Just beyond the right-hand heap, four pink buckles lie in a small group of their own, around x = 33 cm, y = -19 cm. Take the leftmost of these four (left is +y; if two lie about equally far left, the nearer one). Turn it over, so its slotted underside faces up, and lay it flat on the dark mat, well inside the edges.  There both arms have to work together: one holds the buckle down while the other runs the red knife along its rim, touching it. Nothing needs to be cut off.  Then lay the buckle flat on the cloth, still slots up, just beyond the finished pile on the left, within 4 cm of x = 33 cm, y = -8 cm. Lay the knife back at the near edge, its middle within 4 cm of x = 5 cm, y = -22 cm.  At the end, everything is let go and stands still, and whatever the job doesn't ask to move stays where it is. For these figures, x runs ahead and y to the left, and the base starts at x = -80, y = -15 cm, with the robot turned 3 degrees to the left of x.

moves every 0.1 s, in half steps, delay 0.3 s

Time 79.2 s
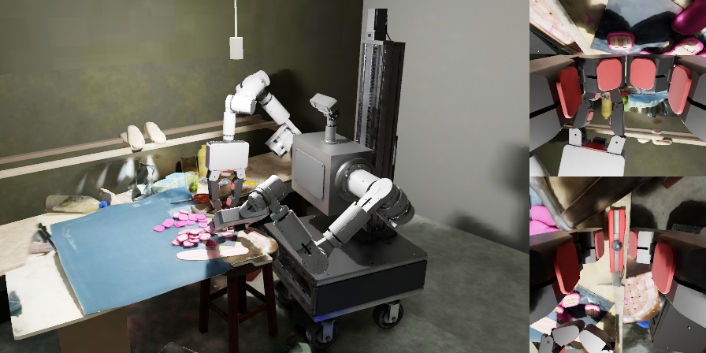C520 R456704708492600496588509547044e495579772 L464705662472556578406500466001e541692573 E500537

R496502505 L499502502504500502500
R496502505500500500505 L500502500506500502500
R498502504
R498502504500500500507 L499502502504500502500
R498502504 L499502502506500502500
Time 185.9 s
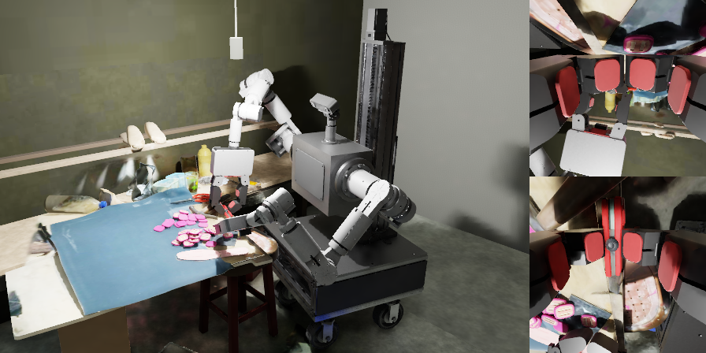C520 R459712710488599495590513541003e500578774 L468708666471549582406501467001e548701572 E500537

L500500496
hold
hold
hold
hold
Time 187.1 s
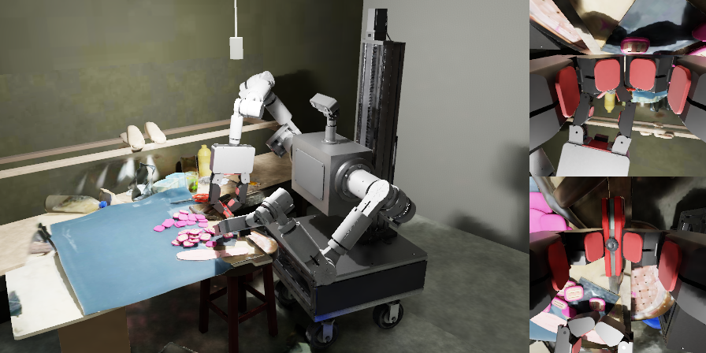C520 R459706701487599497590513541003e501579765 L468708664471549582406501467001e548701572 E500537

R497500481504500502497
R498500484
R500500485502502501497e486514481
R497500486e483514482
R496500488502500501497
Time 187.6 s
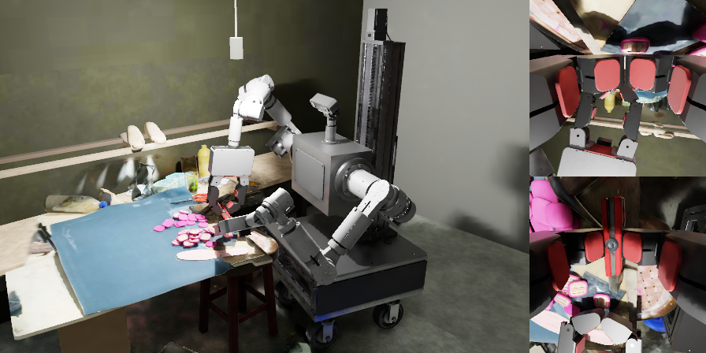C520 R458705695486599500590513541003e500582757 L468708664471549582406501467001e548701572 E500537

R498500488
R498500488503500499497
R498500488
R499500491502500501497
R500500494
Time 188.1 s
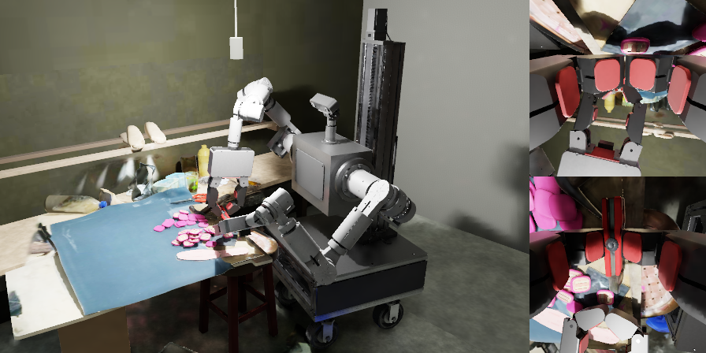C520 R458705692485599501591513540003e499584753 L468708664471549582406501467001e548701572 E500537

R499500493e488510493
R499502493e485510494
R498502495502500501497
R500500496
R500500494
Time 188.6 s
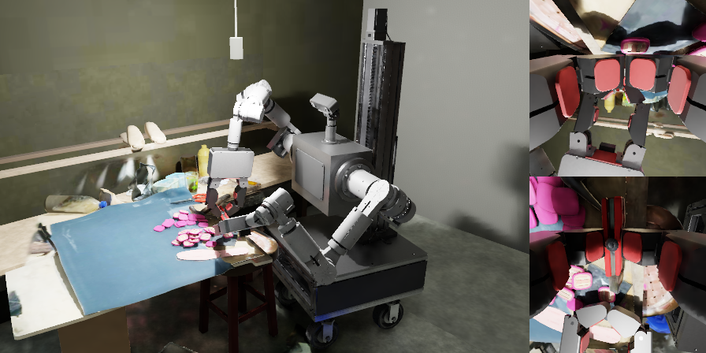C520 R458705689485599502591513540003e498586750 L468708664471549582406501467001e548701572 E500537

R500500496
R500502496
R500502496
R500500496502500501497
R500500496
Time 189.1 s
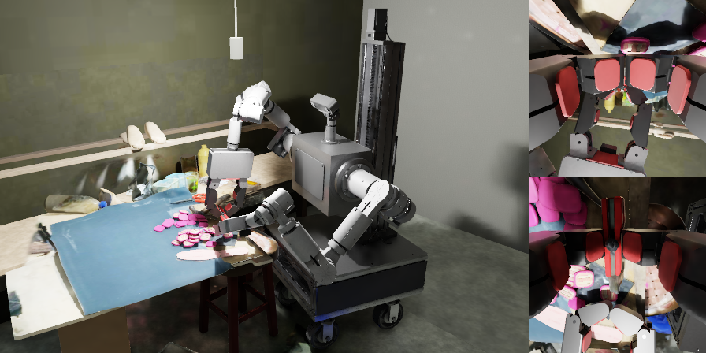C520 R457705688485599503591513540003e497588749 L468708664471549582406501467001e548701572 E500537

R500502496
R498500495
R500500496
R500500496
Re491508496
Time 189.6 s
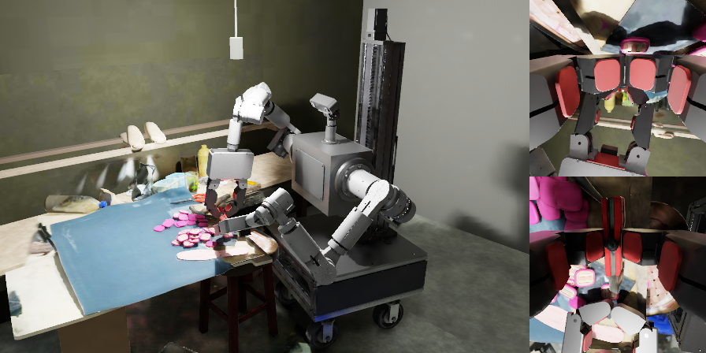C520 R457705687484599504591513540003e497589747 L468708664471549582406501467001e548701572 E500537

hold
hold
hold
hold
L500502500
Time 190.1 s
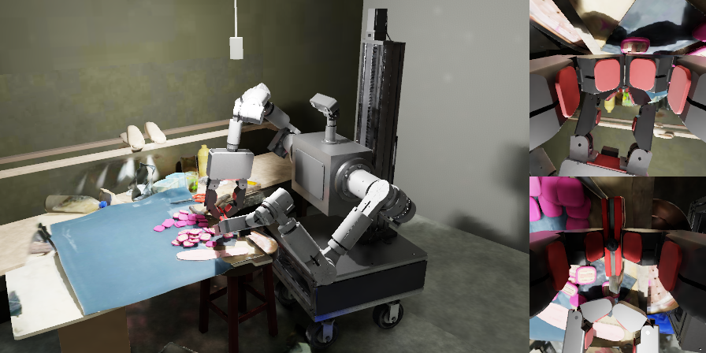C520 R457704686484599503591513540003e496589746 L468708664471549582406501467001e548701572 E500537

L500504500
L500506500
L500506500
L500504500497500501500
L500504500
L500506500
L500506500
L500506500
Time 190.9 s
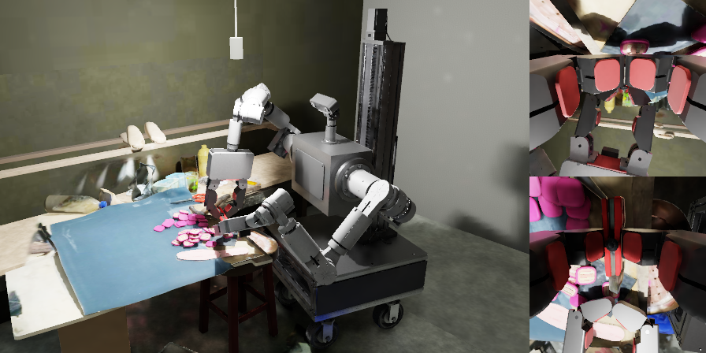C520 R457704686484599503591513540003e496589746 L468708664471550582406500467001e548701573 E500537

L500504500
L500506500
L498506499
L498506499
L500506500
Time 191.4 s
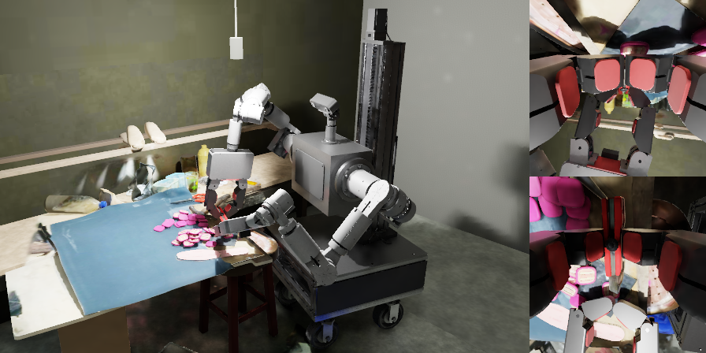C520 R457704686484599503591513540003e496589746 L468709664471550582406500467001e548702573 E500537

L500506500
L500506500
hold
L498504499
L498504499
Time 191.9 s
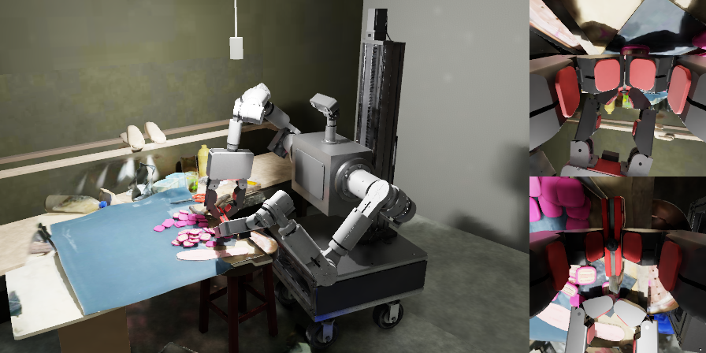C520 R457704686484599503591513540003e496589746 L468710664471550582406500467001e549703573 E500537

L500506500
L500506500
L500500500
L500500500
hold
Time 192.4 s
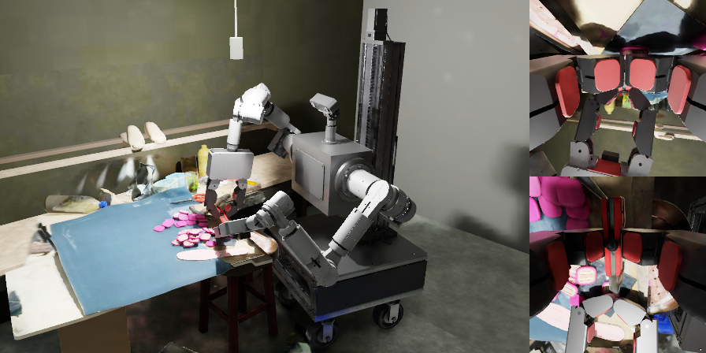C520 R457704686484599503591513540003e496589746 L468710664471549582406499467001e549703573 E500537

hold
R499504502
R499504502502502501497
R499504502
R499506502
R498504499
R498504499
R499504502
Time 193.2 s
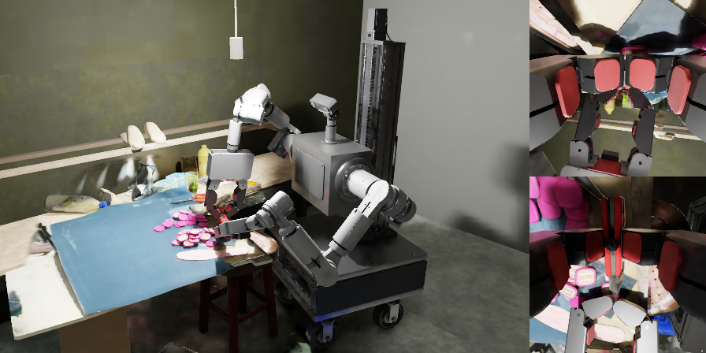C520 R457705686484599504591513540003e496590746 L468710664471549582406499467001e549703573 E500537

R499504502
R497504501
R498504499
R500504500
R500504500
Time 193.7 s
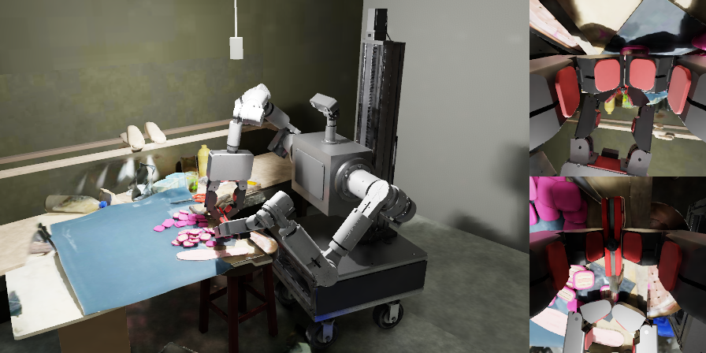C520 R457706687484599505591512540003e496590746 L468710664471549582406499467001e549703573 E500537

R500506500
R501506498
R500504500
R500504500
R500506500
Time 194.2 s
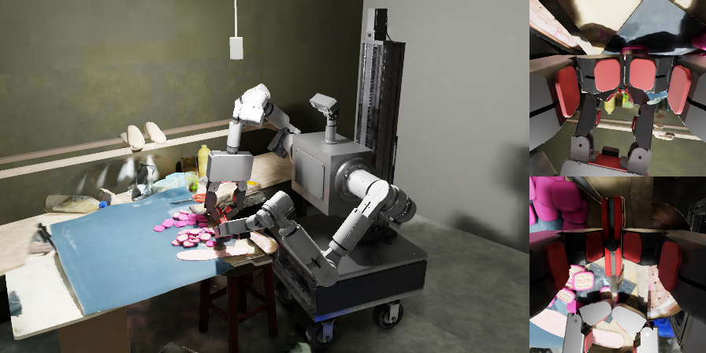C520 R457707687484599505591512540003e496590746 L468710664471549582406499467001e549703573 E500537

R501506498
hold
hold
hold
Re491504501
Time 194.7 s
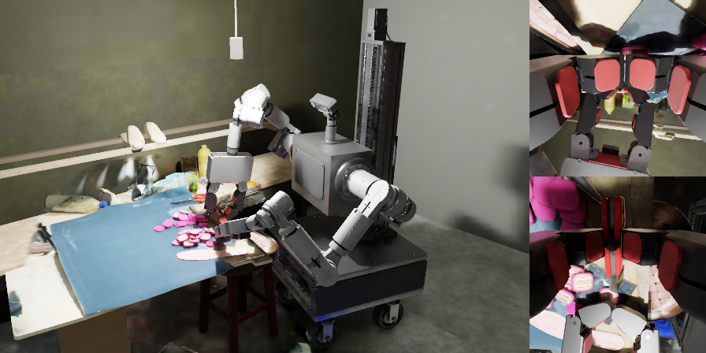C520 R457708687484599505591512540003e495590746 L468710664471549582406499467001e549703573 E500537

Re491504501
hold
hold
hold
R499502502
R497504503
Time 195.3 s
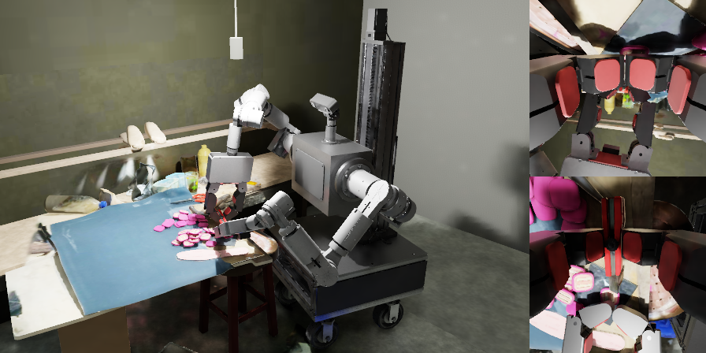C520 R456708687484599505591513540003e495590746 L468710664471549582406499467001e549703573 E500537

R495504502
R494504504
R492504503
R491502501
R494502500
R494502500
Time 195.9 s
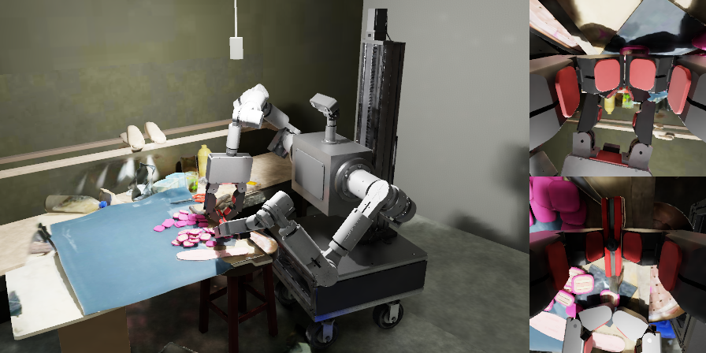C520 R456709688484599505591512540003e494591746 L468710664471549582406499467001e549703573 E500537

R494502500
R494502500
R494500498
R496500498
R496502498
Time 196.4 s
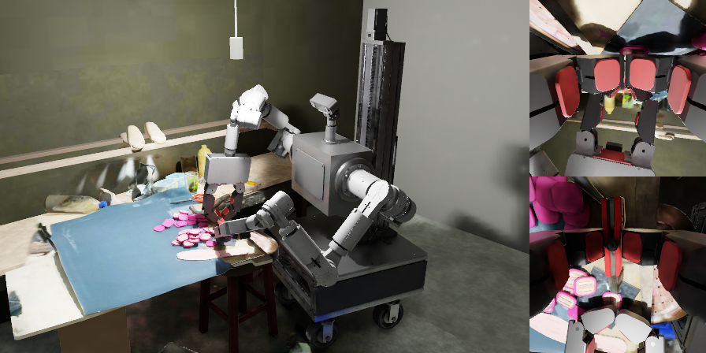C520 R454709688484599505591512540003e493591746 L468710664471549582406499467001e549703573 E500537

R496502498
R494500498
hold
R498502499
R496502498
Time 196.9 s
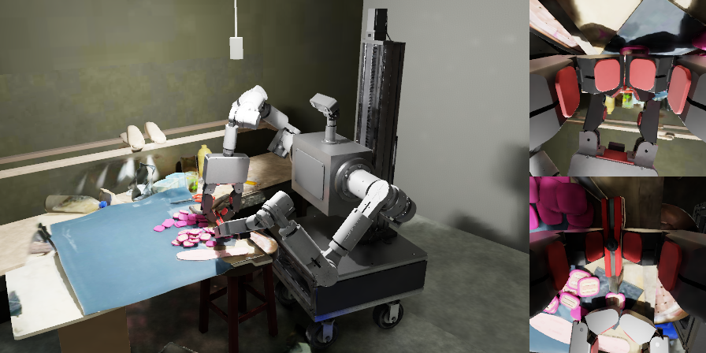C520 R453709687484599505591512539003e492592746 L468710664471549582406499467001e549703573 E500537

R496500498
R496500500
R496502498
R496502498
R496502498
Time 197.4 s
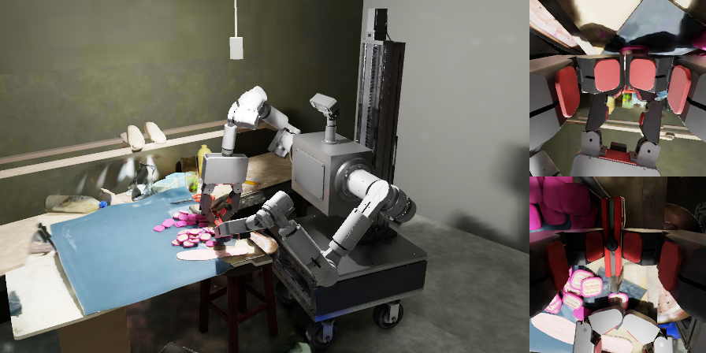C520 R452709687484599505591513539003e492592745 L468710664471549582406499467001e549703573 E500537

hold
hold
hold
hold
hold
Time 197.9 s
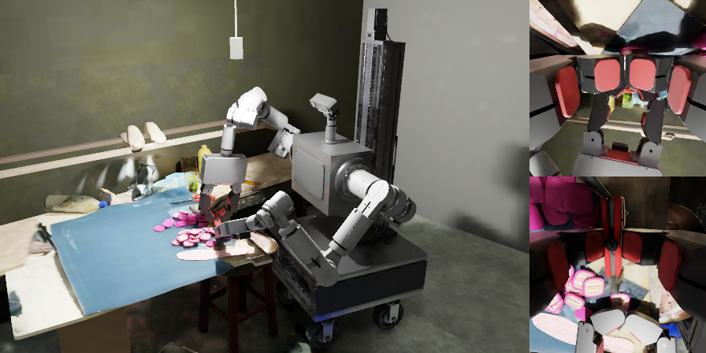C520 R451709686484599505591513539003e492593745 L468710664471549582406499467001e549703573 E500537

R503500497
R506498496
R508500497
R507502499
R508502501
R507502503
R506500502
R506502500
R506502500
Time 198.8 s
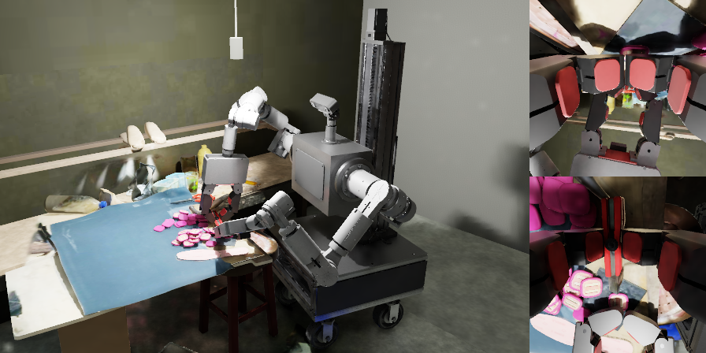C520 R452709687484599506591513539003e492593744 L468710664471549582406499467001e549703573 E500537

R504502500
R506500500
R506500502
R504502502
R504502500
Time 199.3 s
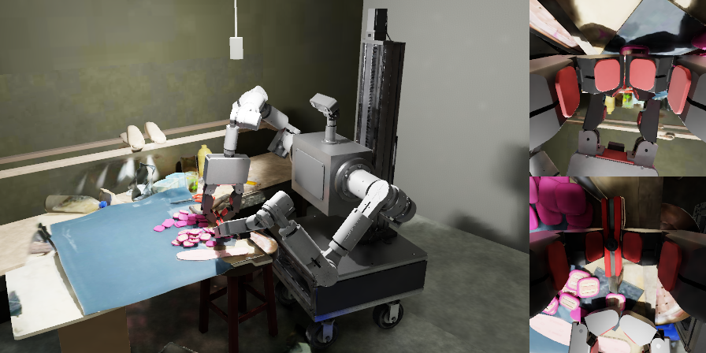C520 R453710687484599506591513539003e493592745 L468710664471549582406499467001e549703573 E500537

R504500500
R504500500
R504502500
R505502498
R505500498
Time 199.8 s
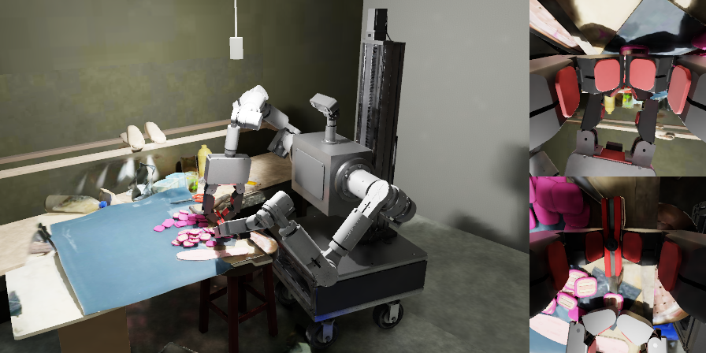C520 R454710688484599506591513539003e493591745 L468710664471549582406499467001e549703573 E500537

R507500499
R504502500
hold
hold
hold
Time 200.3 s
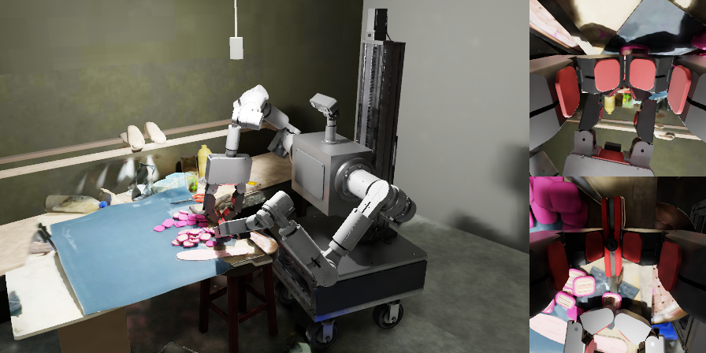C520 R455710688484599506591513539003e494591745 L468710664471549582406499467001e549703573 E500537

hold
R499500497500498500497
R494500498
R493500497
R493500497
R494500500
R494500498
R493500497
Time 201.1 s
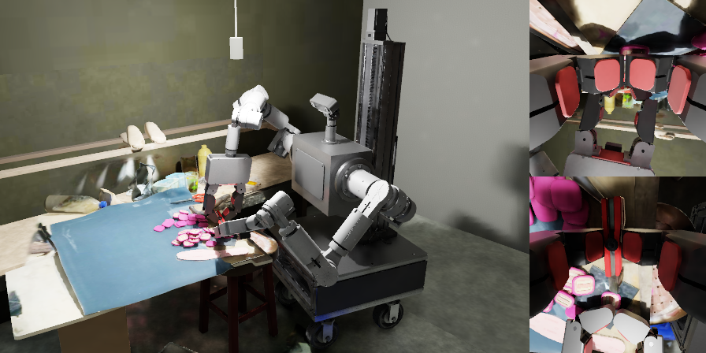C520 R455710687484599505590512541003e494591745 L468710664471549582406499467001e549703573 E500537

R494502498
R494502498
R493500497
R493500497
R496500498
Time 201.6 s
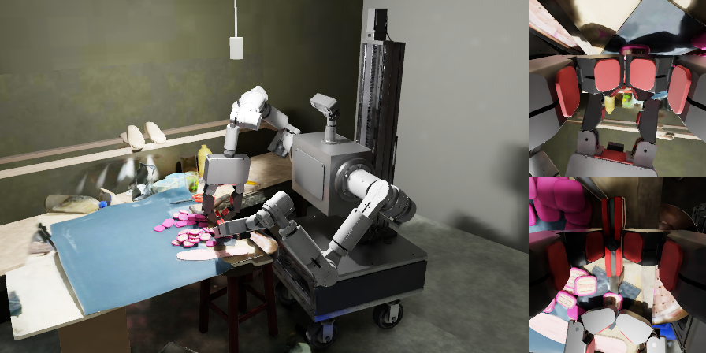C520 R454710687484599506590512541003e493592745 L467710664470549582406499467001e549703573 E500537

R496500498
R496500498
R497502497
R497502497
R496500498
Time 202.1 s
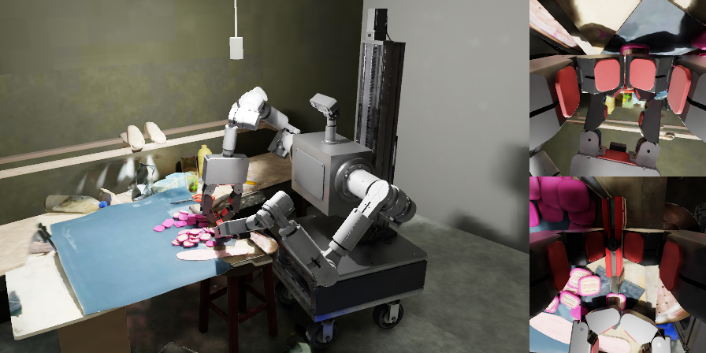C520 R452710686484599505591512540003e492593744 L467710664470549582406499467001e549703573 E500537

R494500498
R495500496
hold
R498500499
R496500498
